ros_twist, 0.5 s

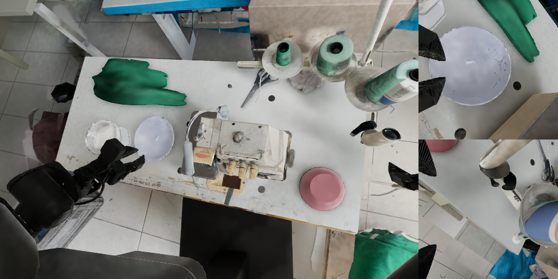R 269 -535 115, 49 30 -81, 50 -87 -2, 95. L 260 253 113, 45 -9 -89, -63 -74 -24, 26. Camera 154 -211 858, 20 26 -94, 5 -96 -26

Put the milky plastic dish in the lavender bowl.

right_twist: {linear: {x: 0.000, y: 0.000, z: 0.000}, angular: {x: 0.00, y: 0.00, z: 0.00}}
right_gripper: {position: 0.095}
left_twist: {linear: {x: 0.015, y: 0.105, z: 0.010}, angular: {x: -0.11, y: 0.23, z: 0.15}}
left_gripper: {position: 0.026}
